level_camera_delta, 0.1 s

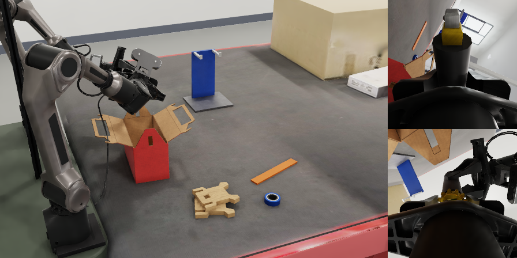R -158 469 1191, -10 22 97, -92 -38 -1, 46. L -169 490 1254, 93 7 -36, 20 -92 34, 38. Camera 692, 0 47 88, 100 0 0

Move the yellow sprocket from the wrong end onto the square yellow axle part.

R499499498500499501494 L500500500500500500487
